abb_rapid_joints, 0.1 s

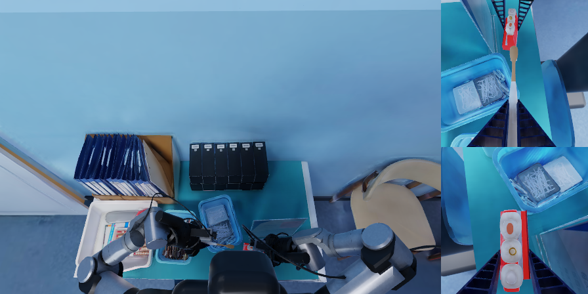R joints 58 -141 -32 -144 -27 10 -46, 225 -128 148, 11 55 -83, 98 -18 1, 38. L joints -32 58 -12 -138 93 87 115, 235 77 252, -5 -61 -79, -100 8 0, 12. Camera 57 15 1343, 49 1 -87, 1 -100 -1
T_ROB_R: MoveAbsJ [58.3,-140.9,-31.8,-143.8,-26.8,10.2,-46.0], vmax, fine, tool0;
T_ROB_R: g_MoveTo 38.0;
T_ROB_L: MoveAbsJ [-32.2,57.6,-11.5,-138.4,93.4,86.7,115.3], vmax, fine, tool0;
T_ROB_L: g_MoveTo 12.4;

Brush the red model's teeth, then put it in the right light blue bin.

T_ROB_R: MoveAbsJ [60.8,-149.2,-41.4,-143.3,-29.6,13.1,-41.4], vmax, fine, tool0;
T_ROB_R: g_MoveTo 0.0;
T_ROB_L: MoveAbsJ [-32.2,57.3,-11.8,-138.4,93.0,86.5,115.3], vmax, fine, tool0;
T_ROB_L: g_MoveTo 0.0;
